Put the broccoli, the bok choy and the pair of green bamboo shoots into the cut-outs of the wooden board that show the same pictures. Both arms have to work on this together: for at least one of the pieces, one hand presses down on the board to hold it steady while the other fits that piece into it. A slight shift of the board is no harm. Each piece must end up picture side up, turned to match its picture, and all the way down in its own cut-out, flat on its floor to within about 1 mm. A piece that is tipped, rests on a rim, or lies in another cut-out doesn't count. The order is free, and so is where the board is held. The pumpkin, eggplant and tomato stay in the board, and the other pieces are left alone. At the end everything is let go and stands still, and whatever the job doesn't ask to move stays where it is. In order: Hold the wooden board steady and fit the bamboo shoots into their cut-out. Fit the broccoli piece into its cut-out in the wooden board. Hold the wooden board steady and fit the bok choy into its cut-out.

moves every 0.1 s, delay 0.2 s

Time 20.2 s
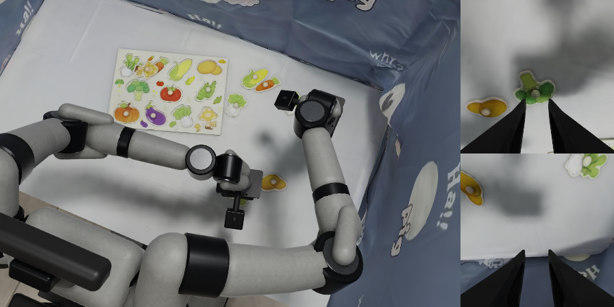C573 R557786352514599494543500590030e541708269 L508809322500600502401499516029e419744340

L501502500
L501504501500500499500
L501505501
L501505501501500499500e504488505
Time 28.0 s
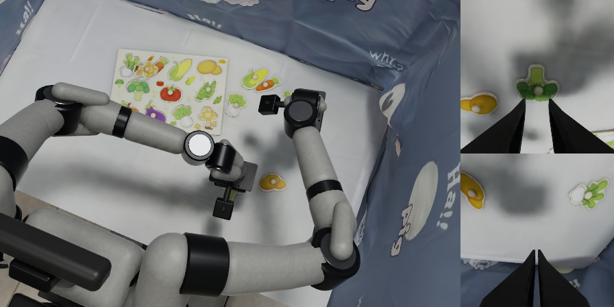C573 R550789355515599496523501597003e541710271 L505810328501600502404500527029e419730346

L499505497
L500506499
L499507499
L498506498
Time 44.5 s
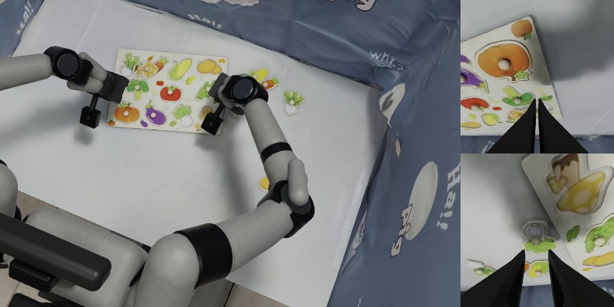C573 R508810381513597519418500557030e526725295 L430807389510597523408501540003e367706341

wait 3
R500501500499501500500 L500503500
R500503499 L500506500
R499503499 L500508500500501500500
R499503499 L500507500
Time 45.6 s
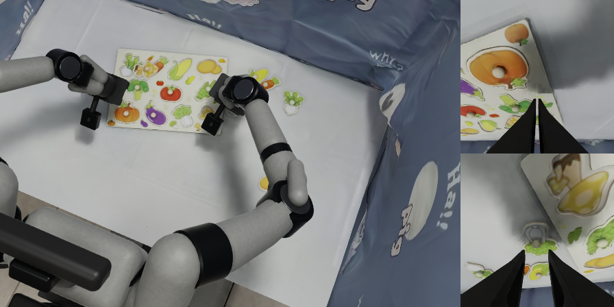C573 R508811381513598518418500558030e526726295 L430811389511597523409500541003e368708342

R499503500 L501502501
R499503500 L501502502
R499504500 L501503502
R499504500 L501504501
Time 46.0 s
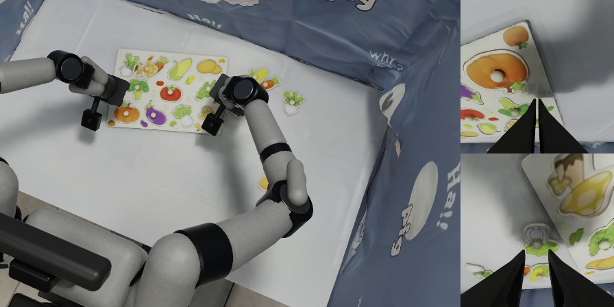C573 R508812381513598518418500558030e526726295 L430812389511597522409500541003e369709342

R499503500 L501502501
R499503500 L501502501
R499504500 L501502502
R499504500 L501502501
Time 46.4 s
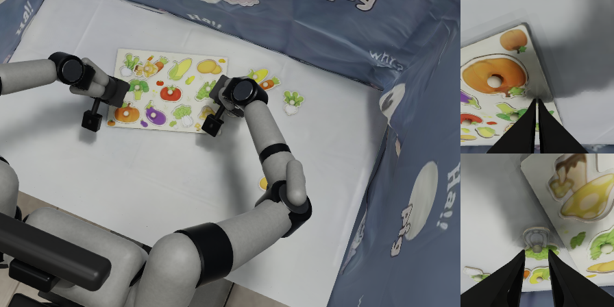C573 R508813381513598518418500558030e525727295 L430814389510597522409500541003e369710342

R499503500 L501502501
R499502501 L501504501
L501504501
L500503500
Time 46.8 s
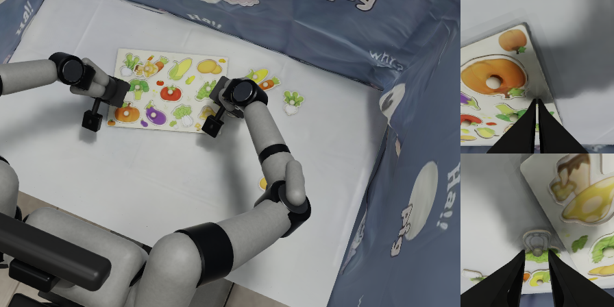C573 R508814381513598518418501558030e525728295 L430814390511597523409501541003e369710342

L500503499
L500503499
L499503499
L499503498
L499503498
L499503498
R500500500500501501470 L499503498
R500500500500501501470 L499503498
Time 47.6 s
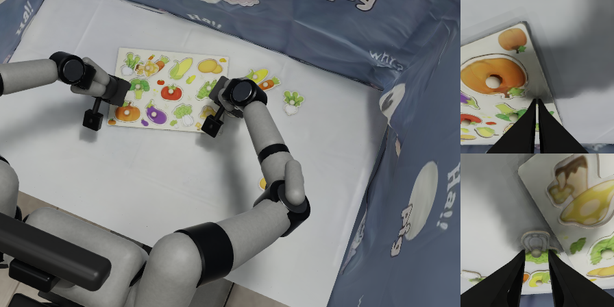C573 R508814381513598518418500557030e525728295 L430814390511597523409501541003e369710342

R500500499500500500484 L499503498
R500501499500500500489 L499503498
R499501499499500500489 L499503498
R499501499499500500489 L499503498
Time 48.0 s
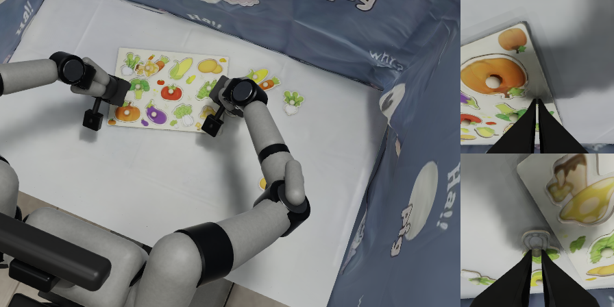C573 R508814381513598518418500558012e525728295 L430814390511597523409501541003e369710342

R500498499 L499503498
R500495499 L499503498
R500491499 L499503498
R500487499 L499503498
R502490500 L499503498
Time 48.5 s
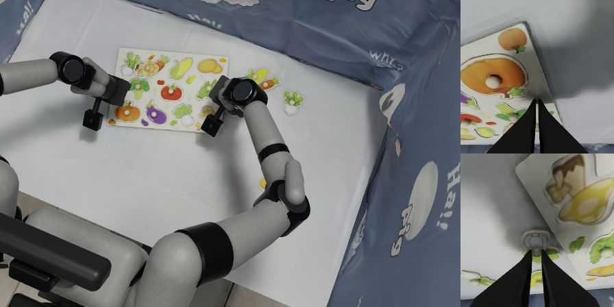C573 R507814381512598518419500558012e525728295 L430814390511597523409501541003e369710342

R503495500 L499503498
R502499499 L499503498
R502499499 L499503498
R502499499 L499503498
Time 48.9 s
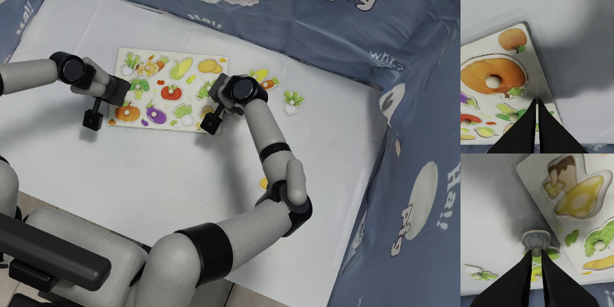C573 R507811381512598518419499558012e526726295 L430814390511597523409501541003e369710342

L500503498
L499503498
L499503498
L499503498
R494494499500496500490 L499503498
R488489498500491500490 L499503498
R478487499501484500490 L500503498
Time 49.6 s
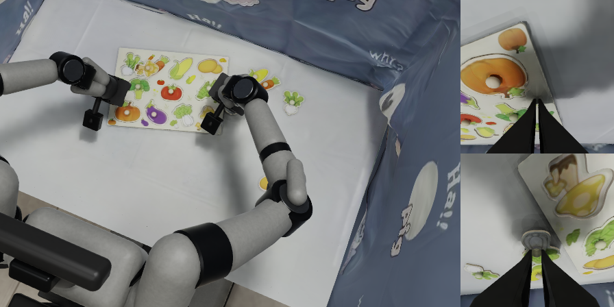C573 R507811381512598517418500558012e526726295 L430814390511597523409501541003e369710342

R471488499501480500490 L499503498
R466493498501476500490 L499503498
R460495499501473500490 L499503498
R457496499501473500490 L499503498
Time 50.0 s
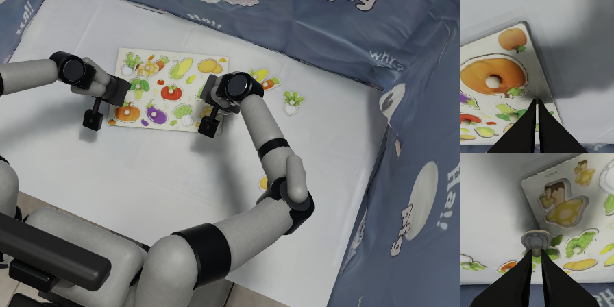C573 R500807380509598519408501539012e525724296 L430814390511597523409501541003e369710342

R457497499501473501490 L499503498
R461497499501475501490 L499503498
R464497498500476500490 L499503498
R472503499500481500490 L499503498
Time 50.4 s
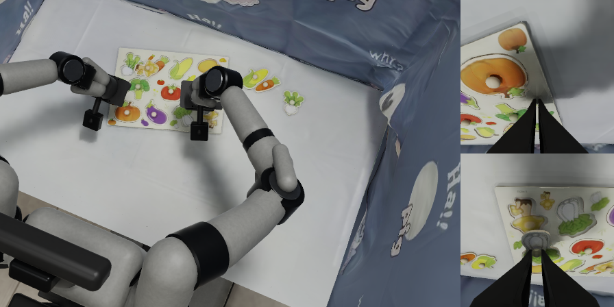C573 R485805379501597522400500503012e521723301 L430814390511597523409501541003e369710342

R477509500501486500490e488511507 L499503498
R486512497500492500490e493512503 L500503498
R489513494499495502490 L499503498
R494508496 L500503498
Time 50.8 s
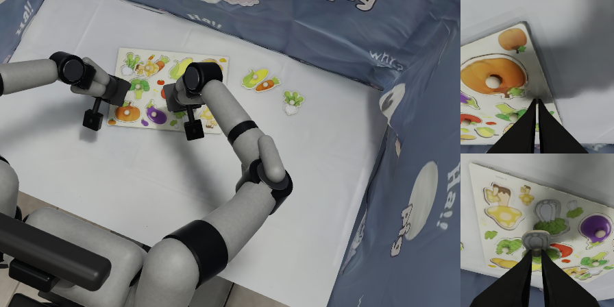C573 R476806380497597523402502479012e517724304 L430814390511597523409501541003e369710342

R497506496 L499503498
R497505495 L499503498
R497505496 L499503498
R498504497 L499503498
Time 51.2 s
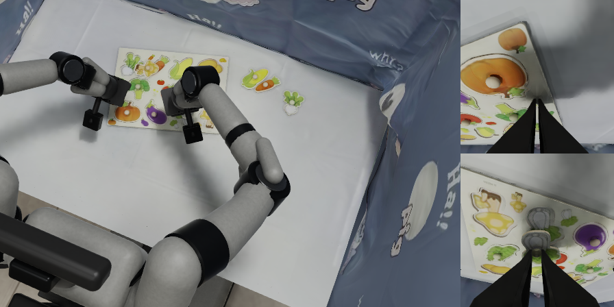C573 R474808378496597523403501476012e516726304 L430814390511597523409501541003e369710342

R498503498 L499503498
R498503499 L499503498
R497503499 L499503498
R497503499 L499503498
R498502500 L499503498
L499503498
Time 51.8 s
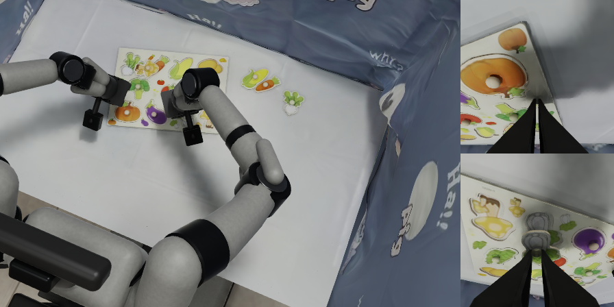C573 R474810377495597522403501476012e516727304 L430814390511597523409501541003e369710342

L499503498
L499503498
L499503498
R500501499 L500503498
R500503497 L499503498
R499503497 L499503498
R500504496 L499503498
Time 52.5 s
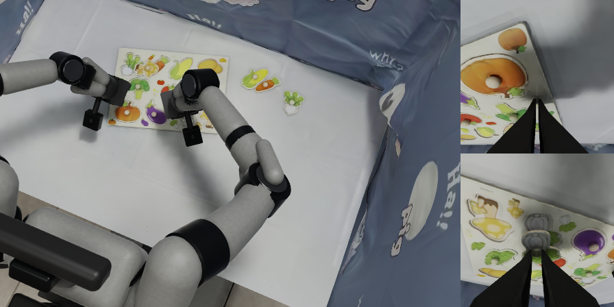C573 R474810378495597523403500476012e516727304 L430814390511597523409501541003e369710342

R501504496 L499503498
R501504496 L499503498
R502504496 L500503498
R502503497 L499503498
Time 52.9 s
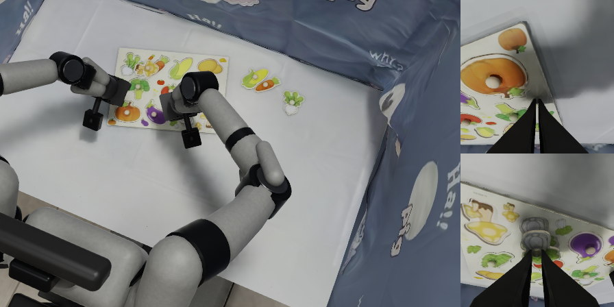C573 R473811376494597522403500476012e517728303 L430814390511597523409501541003e369710342

R502502498 L499503498
R502501499 L499503498
R502501500 L499503498
L499503499
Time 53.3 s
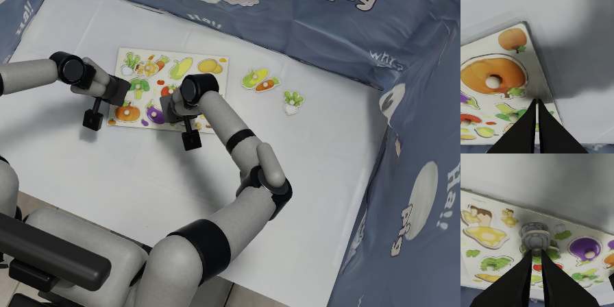C573 R473812376494597522403500476012e517728303 L430814390511597523409501541003e369710342

L499503498
L499503498
L499503498
L500503498
R503501499 L499503498
R504502498 L499503498
R503502498 L500503498
R499501498 L500503498
R497501498 L499503498
R498502498 L499503498
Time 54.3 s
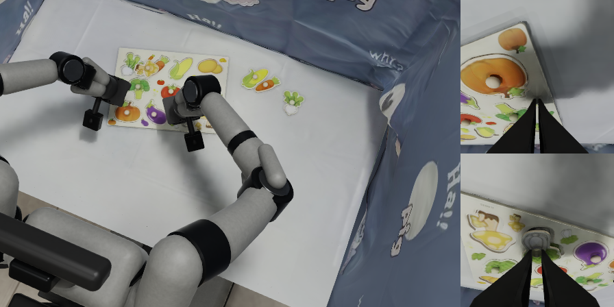C573 R475813375496597522403501476012e518728302 L430814390511597523409501541003e369710342

R499502497 L499503498
R499502497 L499503498
R499503497 L499503498
R499503498 L499503498
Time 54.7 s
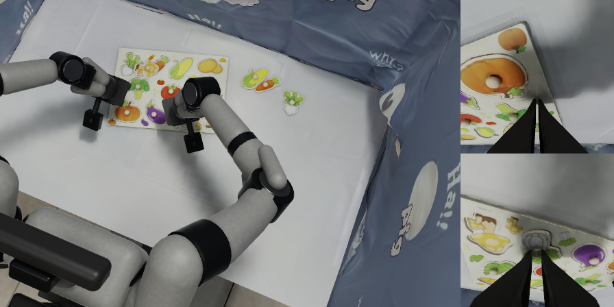C573 R475813374495597523403501476012e518728302 L430814390511597523409501541003e369710342

R499504498 L499503498
R499504498 L499503498
R500500500 L499503498
L499503498
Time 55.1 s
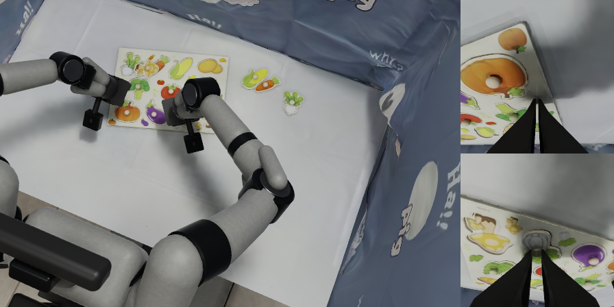C573 R475813374495597523403501476012e518729302 L430814390511597523409501541003e369710342

L499503498
L499503498
R499500499 L499503498
R498500499 L499503498
R498501499 L499503498
R498501498 L499503498
R498501498 L499503498
R497501498 L499503498
R497501498 L499503498
R498502498 L499503498
R498502498 L499503498
R498501498 L499503498
R499502498 L500503498
R498501498 L499503498
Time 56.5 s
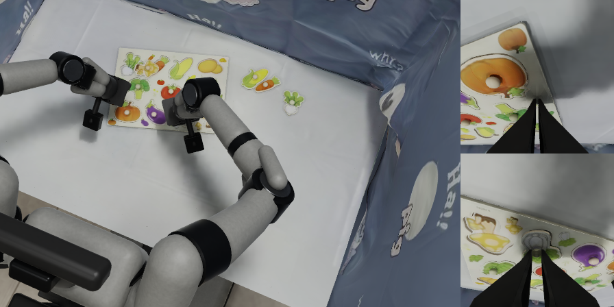C573 R475813374495597523403501476012e518729302 L430814390511597523409501541003e369710342

R498501498 L499503498
R499501498 L499503498
R498501498 L499503498
R497501497 L499503498
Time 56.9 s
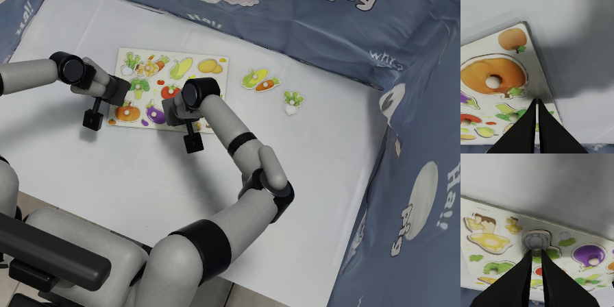C573 R475813374496597523403501476012e518729302 L430814390511597523409501541003e369710342

R497501497 L499503498
R497502497 L499503498
R497501497 L499503498
R498500499 L499503498
R498500499 L499503498
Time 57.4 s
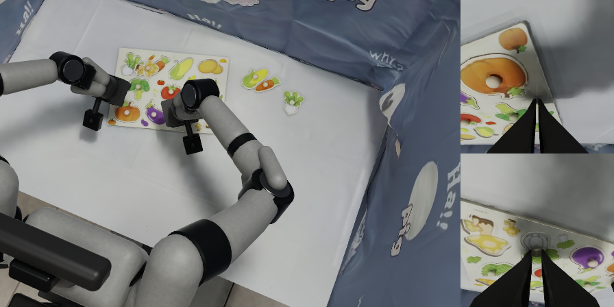C573 R474814374496597523403501476012e518729301 L430814390511597523409501541003e369710342

R498500499 L499503498
R498500499 L499503498
R498500499 L499503498
R498500499 L499503498
R498500499 L499503498
L499503498
L499503498
R499500499500500500520 L499503498
R499500499500500500519 L499503498
R499500499500500500517 L499503498
R501499502 L499503498
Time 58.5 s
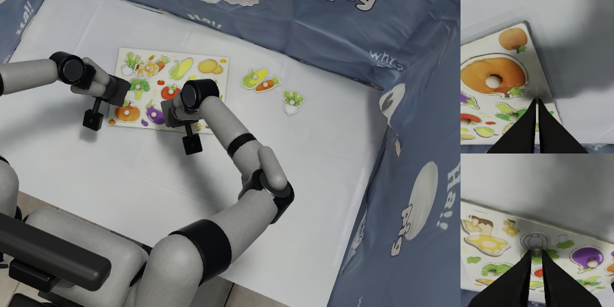C573 R474814373496597523403501476020e518729301 L430814390511597523409501541003e369710342

R501499502 L499503498
R501499501 L499504498
L499503498
R500496502 L499499498
R500492502 L499495498
R502486502 L499489498
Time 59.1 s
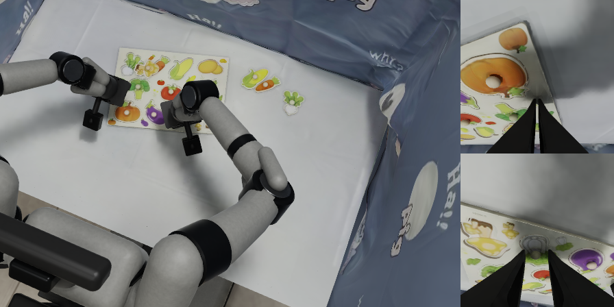C573 R474814373496597522403501476030e518729301 L430814390511597523409501541003e369710342

R504481505 L501483499
R507485506 L499486500
R508491507502500498500 L499491503
R508495505 L499496500
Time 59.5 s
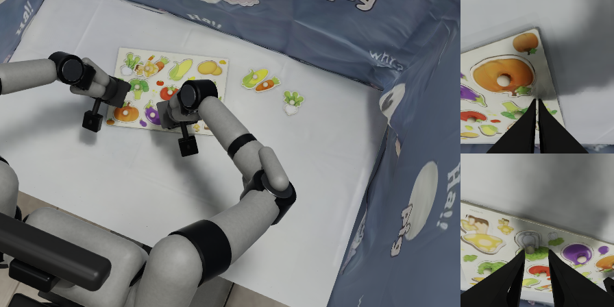C573 R471811372493597521403499476030e519728301 L431812388512597522409502541003e369709342

R506495505 L500497500
R505494505 L499497500
R506494506 L499497500
R505495505 L499497501
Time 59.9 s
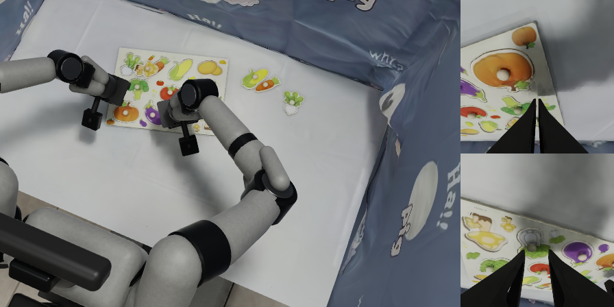C573 R472811372494597522403499476030e519728301 L431811389511597522409501541003e369708342

R504497504 L500498501
R503499502
R502500501
hold
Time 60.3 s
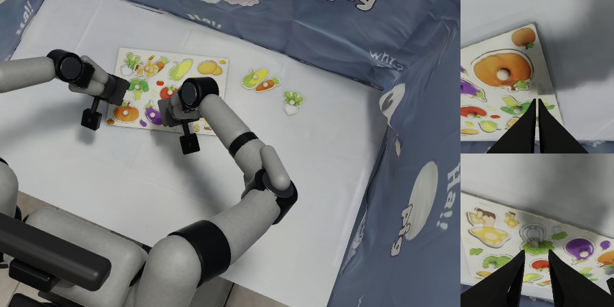C573 R472810373494597522403500476030e520726300 L430811389511597522409501541003e368707341

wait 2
R500489493 L499489493
R500479487 L497478486
R500470476 L494467478501500500528
R501468468 L490464473501499500528
R502476469 L491470476501499500517
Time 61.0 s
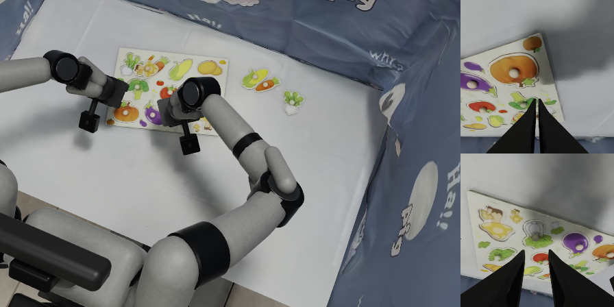C573 R473803370495597523403501476030e523724298 L430805384511597522409501542008e366703339

R503483477 L492478484
R501493485 L495489491
R499497490 L497495494
R498500496 L498498499
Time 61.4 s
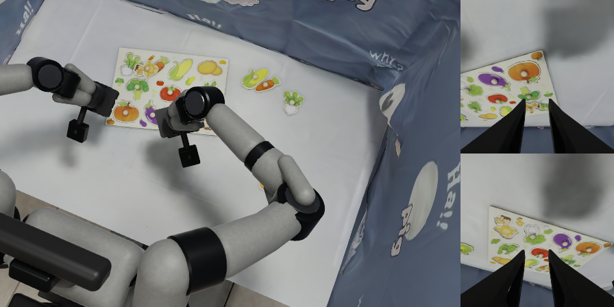C573 R473794360496597523403501475030e529716292 L428794375511597522409501542029e360694333

R497501496
R497502497
R497502497
R496502497
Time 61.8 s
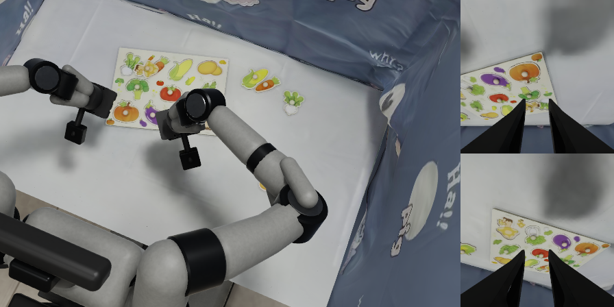C573 R474793359496597523403502476030e530715291 L427793374511597523409501541029e359693332

R496502497
R497501498
hold
hold
hold
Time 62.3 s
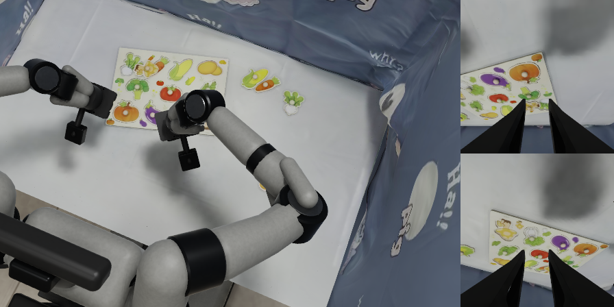C573 R473793358495597523403501476030e530715291 L427793374511597523409501541029e359693332

hold
hold
hold
hold
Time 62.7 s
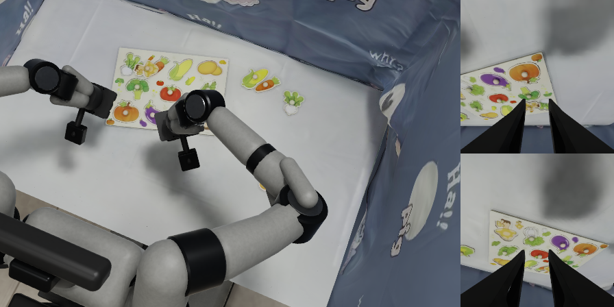C573 R473793358495597523403501476030e530715291 L427793374511597523409501541029e359693332

hold
hold
hold
hold
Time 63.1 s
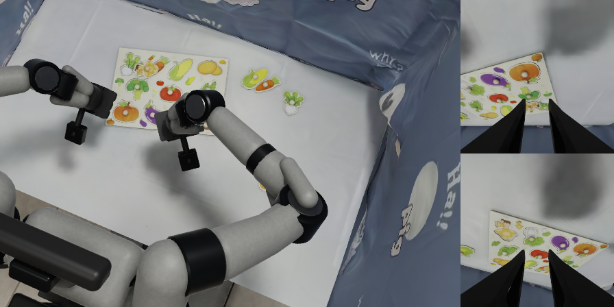C573 R473793358495597523403501476030e530715291 L427793374511597523409501541029e359693332

hold
hold
hold
hold
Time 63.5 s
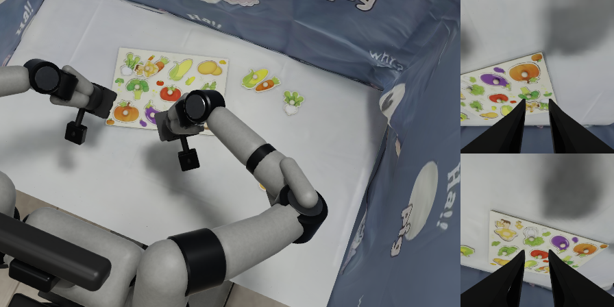C573 R473793358495597523403501476030e530715291 L427793374511597523409501541029e359693332

done
